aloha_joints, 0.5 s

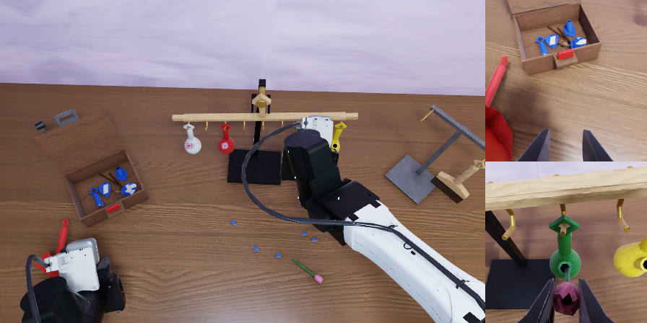R joints 30 97 71 -13 28 20, 445 -76 217, 83 -4 -56, -5 -100 0, 16. L joints 21 25 28 -42 7 6, 202 310 186, 77 17 -62, 23 -97 1, 25. Camera 66 59 849, 47 -1 -88, 1 -100 2
[0.360, 0.441, 0.489, -0.729, 0.116, 0.099, 0.26, 0.528, 1.693, 1.231, -0.219, 0.481, 0.347, 0.16]

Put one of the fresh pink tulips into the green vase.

[0.360, 0.441, 0.489, -0.729, 0.116, 0.099, 0.27, 0.523, 1.739, 1.253, -0.205, 0.484, 0.351, 0.00]
